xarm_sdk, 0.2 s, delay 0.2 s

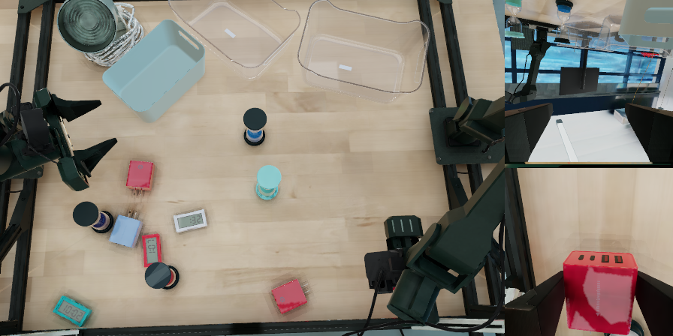R -287 -287 47, -14 0 -99, 99 -1 -14, 50. L -10 242 173, 40 -91 -6, 91 40 -11, 80. Camera -308 -4 909, 27 -2 -96, -4 -100 1
right.set_servo_cartesian([-287.2, -287.4, 47.4, -172.1, 0.0, 89.3])
right.set_gripper_position(529)
left.set_servo_cartesian([-10.0, 242.1, 173.0, -118.1, 82.5, 175.7])
left.set_gripper_position(850)

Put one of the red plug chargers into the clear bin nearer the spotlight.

right.set_servo_cartesian([-214.2, -214.7, 133.9, -170.0, -1.1, 70.3])
right.set_gripper_position(85)
left.set_servo_cartesian([-9.7, 242.1, 173.1, -118.1, 82.5, 175.8])
